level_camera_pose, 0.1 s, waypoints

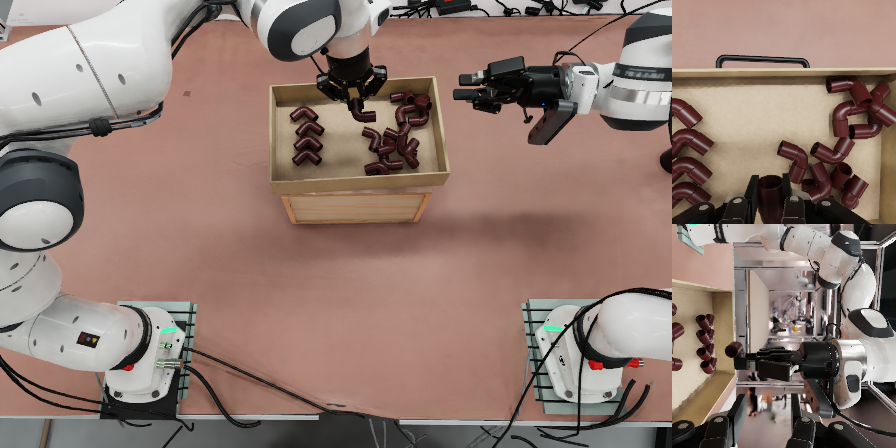R 222 640 482, -100 0 2, 0 -100 0, 41. L 24 707 499, 12 99 0, 99 -12 4, 23. Camera 1047, -2 95 32, 100 2 0
R556660371400500502500400500041 L506677375512599500599488504023

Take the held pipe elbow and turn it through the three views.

R532661371400501500499400501041 L499664372512599506585487550000
